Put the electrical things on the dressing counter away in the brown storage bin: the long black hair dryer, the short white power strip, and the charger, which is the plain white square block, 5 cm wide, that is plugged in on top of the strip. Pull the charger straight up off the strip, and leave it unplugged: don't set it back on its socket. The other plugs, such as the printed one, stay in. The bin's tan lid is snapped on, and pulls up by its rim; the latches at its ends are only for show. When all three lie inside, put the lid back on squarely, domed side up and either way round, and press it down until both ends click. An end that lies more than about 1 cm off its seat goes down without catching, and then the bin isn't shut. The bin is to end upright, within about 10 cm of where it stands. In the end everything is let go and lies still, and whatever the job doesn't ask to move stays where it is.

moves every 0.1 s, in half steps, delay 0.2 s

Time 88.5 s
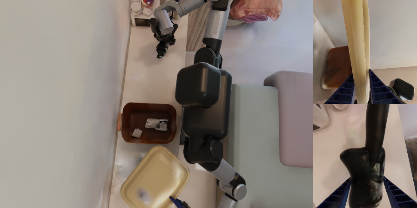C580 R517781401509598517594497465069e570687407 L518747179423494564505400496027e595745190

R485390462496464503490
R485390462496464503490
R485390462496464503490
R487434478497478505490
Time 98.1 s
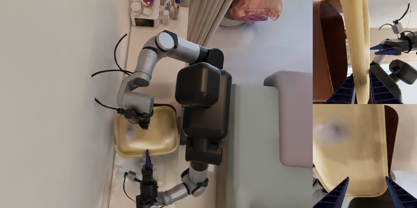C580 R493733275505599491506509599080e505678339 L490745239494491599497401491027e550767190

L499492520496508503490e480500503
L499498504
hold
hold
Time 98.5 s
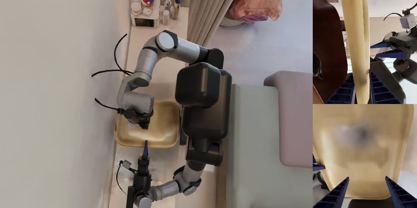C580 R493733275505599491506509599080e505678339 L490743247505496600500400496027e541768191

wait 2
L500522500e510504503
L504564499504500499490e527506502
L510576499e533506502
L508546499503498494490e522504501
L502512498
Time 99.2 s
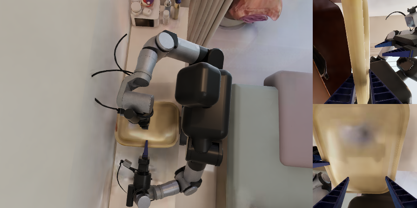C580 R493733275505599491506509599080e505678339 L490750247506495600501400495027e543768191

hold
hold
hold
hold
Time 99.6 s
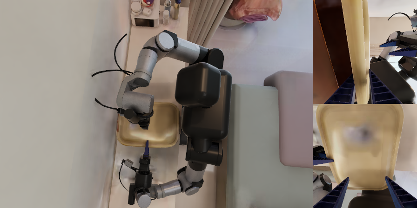C580 R493733275505599491506509599080e505678339 L491754247505494600499400494027e545769191

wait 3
L500500500500500500514
L500500500500500500514
L500500500500500500512
hold
hold
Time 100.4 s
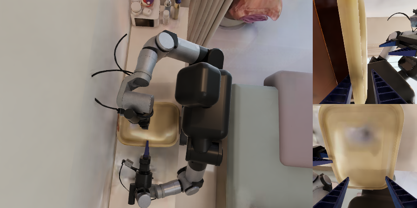C580 R493733275505599491506509599080e505678339 L491753247505493600499400493038e545768191

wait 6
L501502492500502500500e499492490
L504504467500504500500e497470464
L501506437e496444440
L495508420e495428432
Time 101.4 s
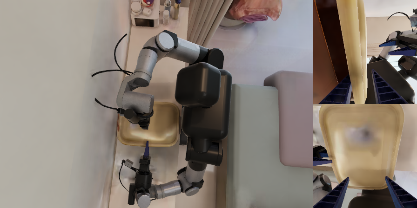C580 R493733275505599491506509599080e505678339 L491754245506493600500400493039e545766189

L489506423497496496500e492430441
L491502447497496496500e495450462
L497502476e498478484
L499502494
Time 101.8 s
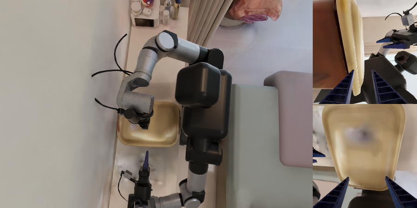C580 R493733275505599491506509599080e505678339 L490754231505494600500400494039e544755178

hold
hold
hold
hold
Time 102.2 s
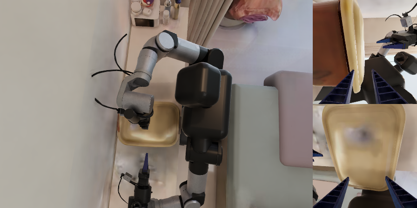C580 R493733275505599491506509599080e504679339 L490755229505494600499400494039e544753177

R498532502506502503500e497506496
R497590505515500508500e491516491
R501608510517498508500e490522489
R506564511510498503500e493514495
R503516506
hold
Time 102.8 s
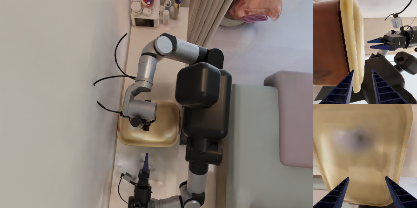C580 R493747276501600499505501600080e503681338 L490754229505494600499400494039e544753177

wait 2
R500508500
R500512500
R498514502
R500516502e488526502
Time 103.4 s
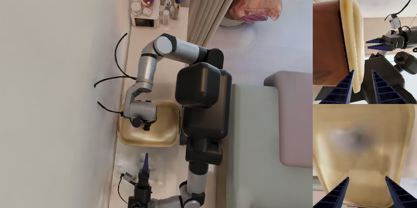C580 R493749276500600499505501600080e503682338 L490754229505494600499400494039e544753177

R500516500e486530500
R506514497
R502512500
R502514502
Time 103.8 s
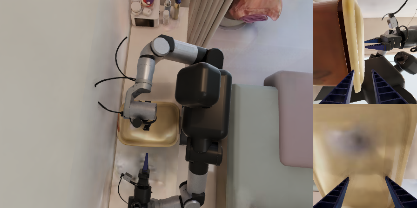C580 R492751276500600500505500600080e501685338 L490754229505494600499400494039e544753177

R502518502
R502518502
R500516500
R500500500
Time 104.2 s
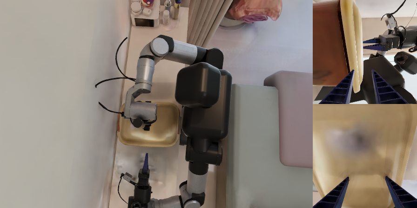C580 R493753276500600499505501600080e501686338 L490754229505494600499400494039e544753177

hold
hold
hold
R500460516
R500420530
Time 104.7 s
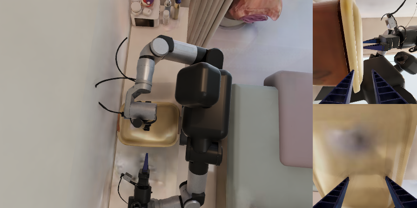C580 R493753276500600499505501600080e501685339 L490754229505494600499400494039e544753177

R494396533
R497400535
R497440519
R498478502
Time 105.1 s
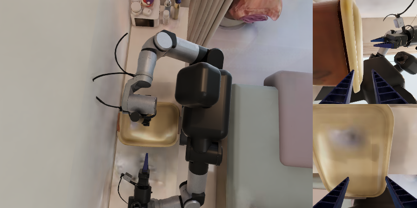C580 R493738282501600500505500600080e503680341 L490754229505494600499400494039e544753177

hold
hold
hold
hold
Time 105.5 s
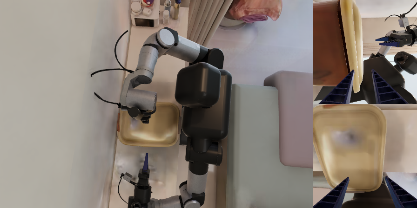C580 R493733283501600500505500600080e505678342 L490754229505494600499400494039e544753177

hold
hold
hold
hold
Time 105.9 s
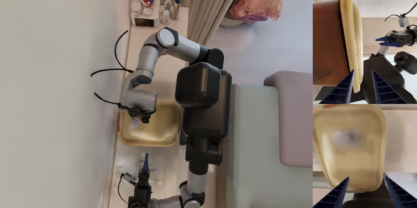C580 R493733283501600500505500600080e505677342 L490754229505494600499400494039e544753177

hold
hold
hold
hold
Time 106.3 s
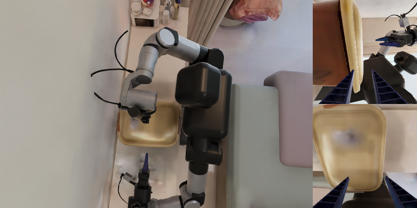C580 R493733283501600500505500600080e505677342 L490754229505494600499400494039e544753177

done
